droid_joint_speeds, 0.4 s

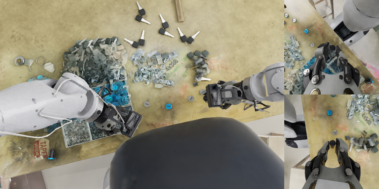R joints -145 3 125 -120 -40 -43 15, 281 -219 57, 6 65 -76, 100 -9 0, 19. L joints 138 62 -118 -116 44 -33 22, 226 73 107, -40 -51 -76, -79 62 0, 19. Camera 187 30 920, 17 -3 -99, -18 -98 0

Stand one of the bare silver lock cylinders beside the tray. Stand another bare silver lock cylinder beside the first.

[-0.09, -0.08, -0.06, 0.07, -0.29, -0.04, -0.52, 1.00, 0.29, 0.11, -0.16, 0.15, -0.28, 0.16, 0.02, 1.00]
